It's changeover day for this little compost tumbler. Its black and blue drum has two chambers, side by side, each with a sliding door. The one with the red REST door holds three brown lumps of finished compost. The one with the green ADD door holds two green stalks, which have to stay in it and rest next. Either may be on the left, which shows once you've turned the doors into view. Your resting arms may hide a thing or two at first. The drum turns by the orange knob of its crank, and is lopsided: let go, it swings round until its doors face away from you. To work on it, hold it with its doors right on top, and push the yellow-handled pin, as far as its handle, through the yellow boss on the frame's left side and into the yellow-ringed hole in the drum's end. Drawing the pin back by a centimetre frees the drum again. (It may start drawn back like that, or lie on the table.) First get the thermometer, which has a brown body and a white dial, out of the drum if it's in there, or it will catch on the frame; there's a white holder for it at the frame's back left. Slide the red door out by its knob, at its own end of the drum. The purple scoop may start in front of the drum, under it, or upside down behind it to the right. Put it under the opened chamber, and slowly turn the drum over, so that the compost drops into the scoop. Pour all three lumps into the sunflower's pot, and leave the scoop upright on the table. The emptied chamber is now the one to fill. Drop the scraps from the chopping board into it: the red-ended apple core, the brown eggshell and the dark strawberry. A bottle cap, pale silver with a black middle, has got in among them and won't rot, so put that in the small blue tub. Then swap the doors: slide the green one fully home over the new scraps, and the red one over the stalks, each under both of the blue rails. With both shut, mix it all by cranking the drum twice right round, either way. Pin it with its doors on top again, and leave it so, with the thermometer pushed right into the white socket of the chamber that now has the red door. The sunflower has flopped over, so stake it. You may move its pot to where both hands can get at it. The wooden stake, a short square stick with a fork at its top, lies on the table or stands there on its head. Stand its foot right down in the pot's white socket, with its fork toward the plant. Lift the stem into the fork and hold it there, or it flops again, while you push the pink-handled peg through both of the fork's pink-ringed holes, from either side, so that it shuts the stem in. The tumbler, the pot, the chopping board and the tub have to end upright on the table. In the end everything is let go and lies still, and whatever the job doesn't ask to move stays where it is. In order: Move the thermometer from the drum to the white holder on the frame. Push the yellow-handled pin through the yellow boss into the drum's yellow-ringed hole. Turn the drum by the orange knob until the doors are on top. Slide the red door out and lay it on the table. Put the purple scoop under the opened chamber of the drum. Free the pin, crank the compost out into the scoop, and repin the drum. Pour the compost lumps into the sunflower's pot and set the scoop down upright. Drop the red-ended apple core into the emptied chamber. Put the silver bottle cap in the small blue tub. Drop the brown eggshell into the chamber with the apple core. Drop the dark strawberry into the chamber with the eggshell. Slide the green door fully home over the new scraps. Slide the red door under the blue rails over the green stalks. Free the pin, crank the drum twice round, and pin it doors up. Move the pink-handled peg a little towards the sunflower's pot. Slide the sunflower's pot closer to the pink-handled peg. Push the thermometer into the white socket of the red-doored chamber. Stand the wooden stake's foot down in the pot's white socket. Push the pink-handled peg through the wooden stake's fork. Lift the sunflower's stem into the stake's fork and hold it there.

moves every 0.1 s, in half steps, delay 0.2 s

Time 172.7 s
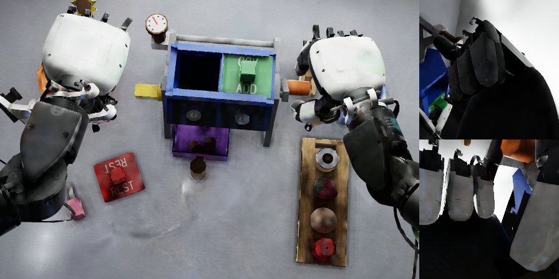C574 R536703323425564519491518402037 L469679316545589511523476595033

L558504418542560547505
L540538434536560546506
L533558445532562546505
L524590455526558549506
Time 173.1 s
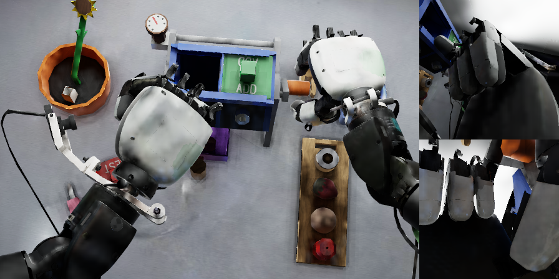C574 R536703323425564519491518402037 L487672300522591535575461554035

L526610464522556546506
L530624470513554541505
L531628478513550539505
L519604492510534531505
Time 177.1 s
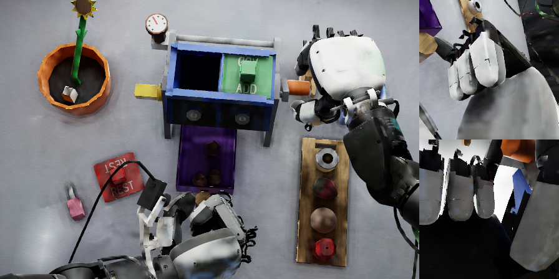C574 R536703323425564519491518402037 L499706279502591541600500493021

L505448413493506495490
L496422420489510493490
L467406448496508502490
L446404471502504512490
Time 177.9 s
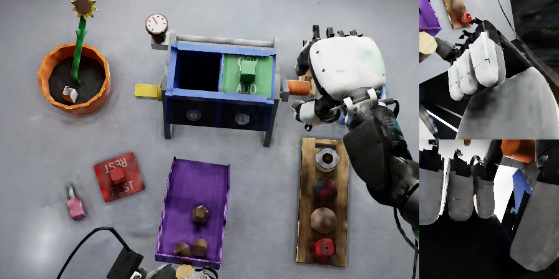C574 R536703323425564519491518402037 L492683253500594534599505488021

L423434574514466512490
L432466612507464505490
L445488622496468502490
L455494619492470501490
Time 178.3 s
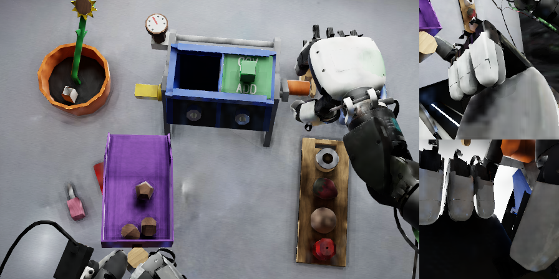C574 R536703323425564519491518402037 L478670261485592537599514505021

L468504609480470503490
L475516602468470504490
L484534583473482512490
L488548566482494516490
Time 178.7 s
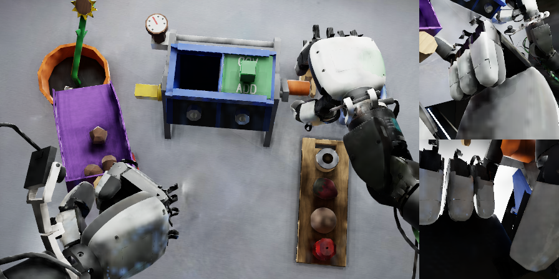C574 R536703323425564519491518402037 L468672281476595519595519526021

L496538533489498509490
L500518512497500504490
L502502504
hold
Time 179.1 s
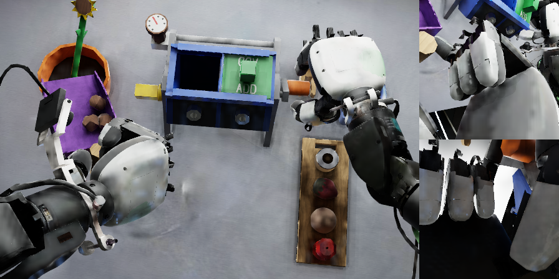C574 R536703323425564519491518402037 L466678291468594506591529529021

hold
hold
hold
hold
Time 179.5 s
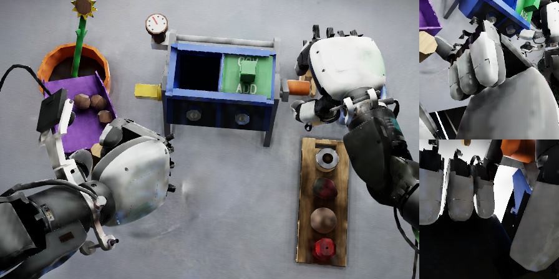C574 R536703323425564519491518402037 L466679291468594506591529528021

hold
L499486506489502495490
L500474512481504490490
L492462529480498488490
L484460536479496491490
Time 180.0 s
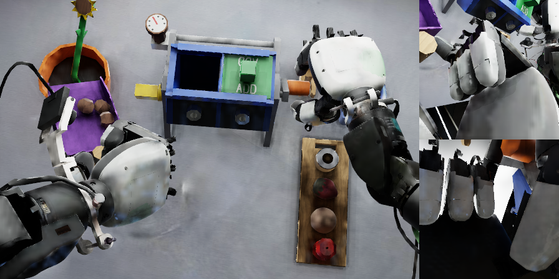C574 R536703323425564519491518402037 L467678290470595502593529524021

L484462536477496491490
L488464536476496489490
L487470538474498489490
L485474540474498489490
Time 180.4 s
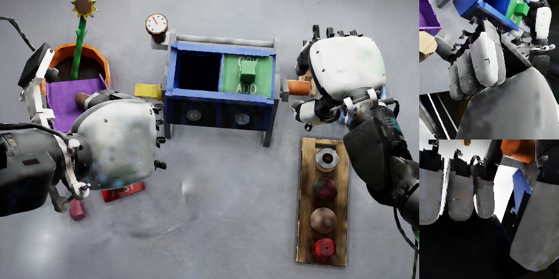C574 R536703323425564519491518402037 L465671295477596486594526521021

L485476540475498491490
L485476538475498491490
L487478538474498489490
L487480540474498489490
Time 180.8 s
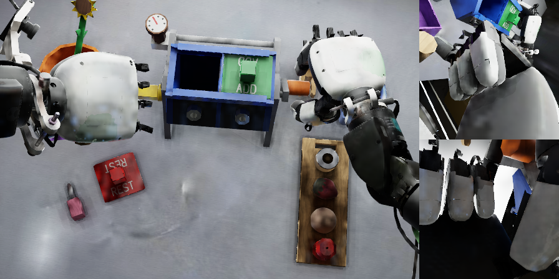C574 R536703323425564519491518402037 L462666302485593467596522517021

L485486542474498489490
L485488542474498489490
L485490538475498491490
L486492536475498493490
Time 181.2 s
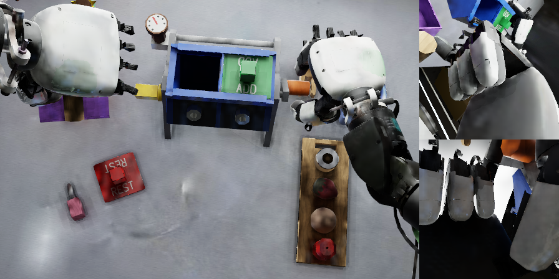C574 R536703323425564519491518402037 L459663308491588453598517514021

L495494523485498496490
L501496510494498499490
L504498499
L504500498
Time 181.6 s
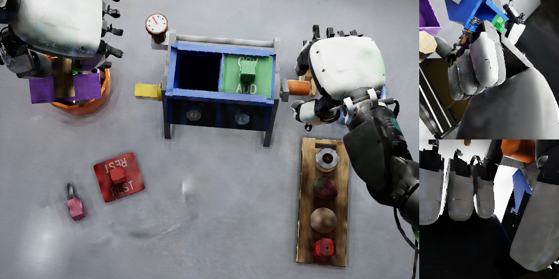C574 R536703323425564519491518402037 L457662314496582443598514514021

hold
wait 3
L510498481510502503490
L517498463521502505490
L527500442533506508490
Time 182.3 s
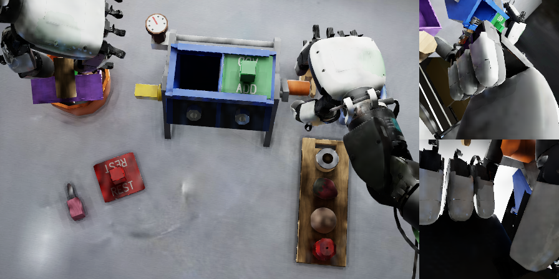C574 R536703323425564519491518402037 L457662314495582443598515514021

L526504434541508509490
L531480427541496509490
L536454423537482509490
L549474427544472514490
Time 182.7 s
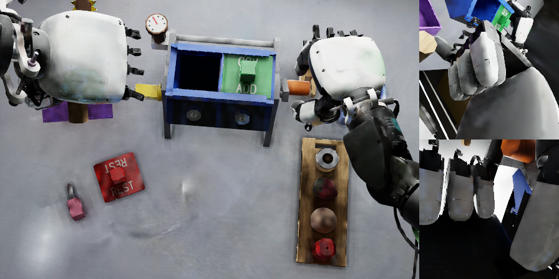C574 R536703323425564519491518402037 L461662305487591461596521517021

L555508426551466522490
L561542408547482518490
L564562389540500513490
L558576384527514507490
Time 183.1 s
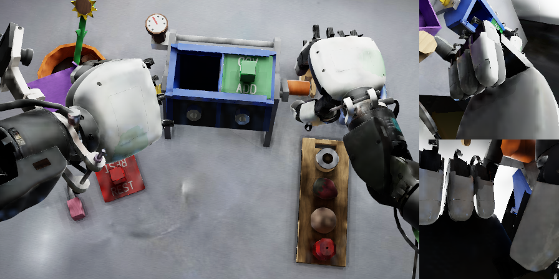C574 R536703323425564519491518402037 L467659294483598487584522550021

L553582382517526506490
L548584389506532503490
L545584395501538504490
L545580408496542502490
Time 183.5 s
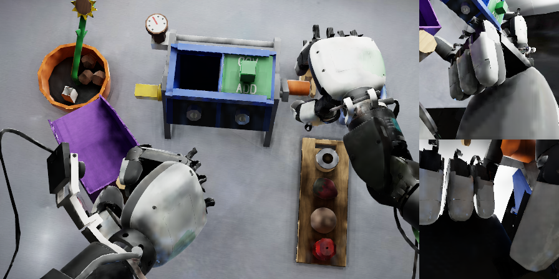C574 R536703323425564519491518402037 L478671277481598510586511551021

L546578417494544501490
L548570433500546498490
L545568446506546497490
L548566466513544494490
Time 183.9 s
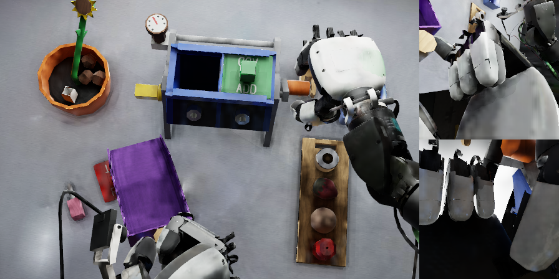C574 R536703323425564519491518402037 L489683263488598519596507525021

L552564481521542491490
L532568516520526495490
L514576545516512500490
L503550542512502500490
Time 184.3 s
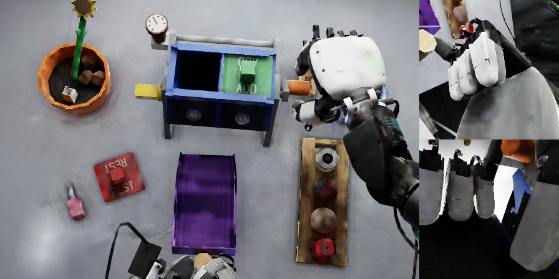C574 R536703323425564519491518402037 L501694258503594534600499492021

L499522520
L504502501
L506498497
L502498500
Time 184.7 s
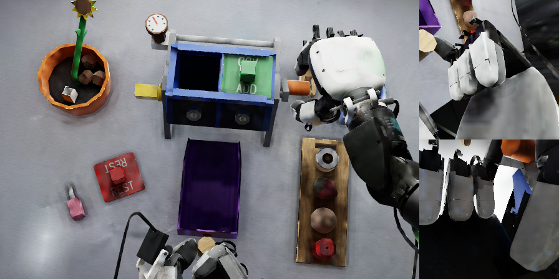C574 R536703323425564519491518402037 L500701264502592539600500493021

L502498500
hold
hold
hold
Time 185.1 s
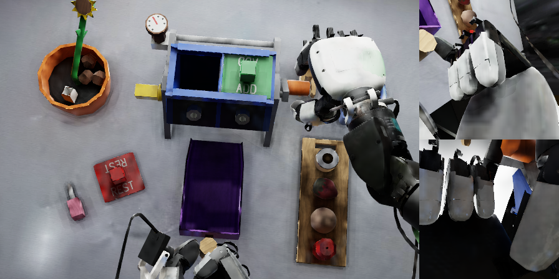C574 R536703323425564519491518402037 L500701263503592539600500492021

L510508517502492500490
L518518532504484499490
L530524547506484497490
L535524556507484495490
L530526563508484497490
L527524565508486499490
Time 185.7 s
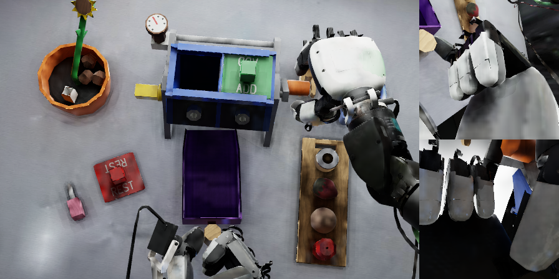C574 R536703323425564519491518402037 L502705270498591542600501502021

L518522562510492499490
L510520559510496499490
L498518551508498501490
L495516543506500503490
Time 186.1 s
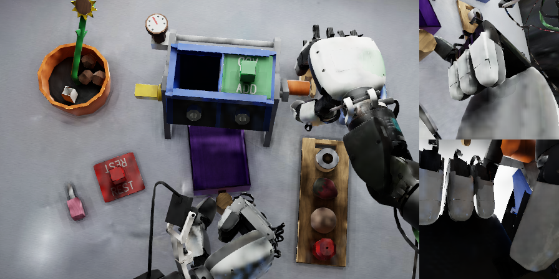C574 R536703323425564519491518402037 L506710283496588547599499510021

L497514523
L499514506
L502510498
L504506498
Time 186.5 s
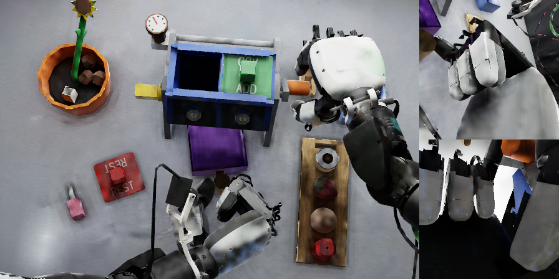C574 R536703323425564519491518402038 L506712288495587550599500511021

L500504500500500498524
L498502500500500500524
L498502500500500500518
L500502500498500500512
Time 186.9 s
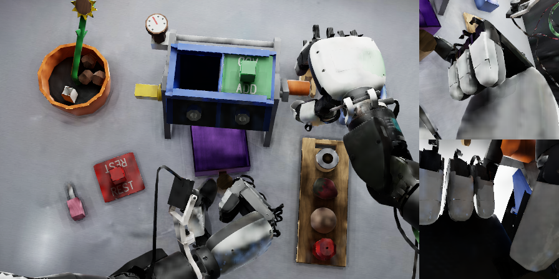C574 R536703323425564519491518402038 L506712288496586550599499510024

L500502500498500500508
L498500500500500500506
L498500500500500500505
L500500500500500500505
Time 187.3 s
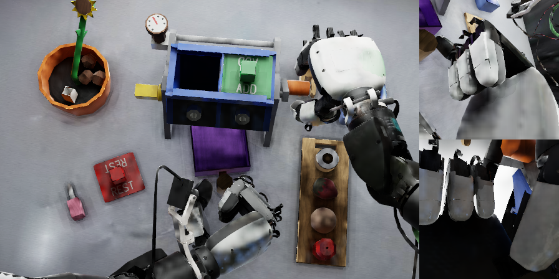C574 R536703323425564519491518402038 L506712288496587550599499511034

L500500500500500500505
L500500500500500500505
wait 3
R506494497 L499494496
R512490496 L499488492
R530472496496500502500 L504472485
R546456496495500505500 L507458479502502502500
R548456480518504496506 L506424469493502493500
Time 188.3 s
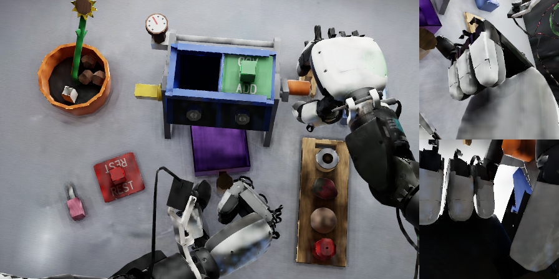C574 R537702322425564517492516402038 L506711287494587549599501511035

R544464462538506485506 L503398461482502484500
R523492414528486468507 L459402497459478481500
R507516378511468458507 L418420533437454484500
R507518368497462458507 L388424569443440479505
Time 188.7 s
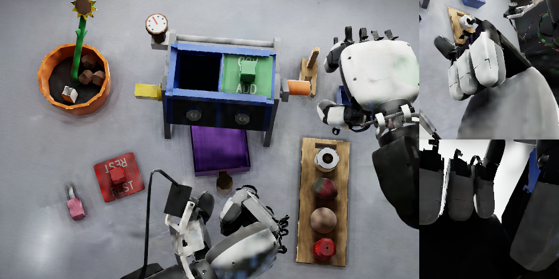C574 R544694318429565528492531405039 L506700280499593538599496513035

R514514371490464457506 L380418586458434469505
R521508380488466457506 L376432583461428463505
R517506381487464459506 L379440578463426460500
R513504383485464464506 L378448570467428460505
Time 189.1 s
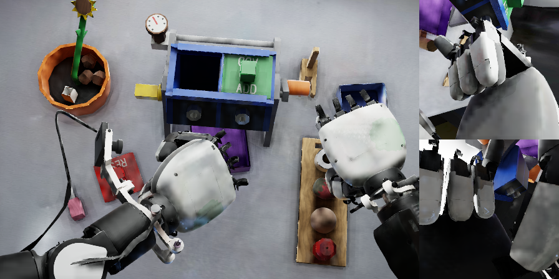C574 R544698294446584510525528407042 L488689289511599495584494554035

R512500386485466466505 L380450568470430457500
R512518418486470468505 L369460561472430457505
R507538445487472474505 L357466561477428459500
R503530473490484485500 L368470553484440468500
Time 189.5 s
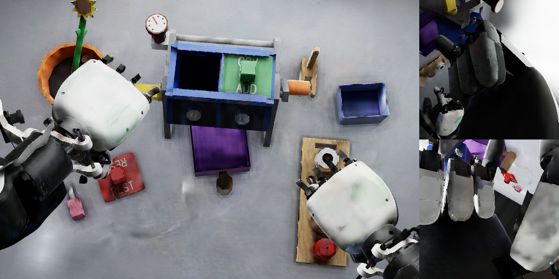C574 R546700273470595492553510416043 L467681299546586480547496588036

R499514490495494495500 L385472549491452475500
L433482531496472486500
L470492514502490498500
hold
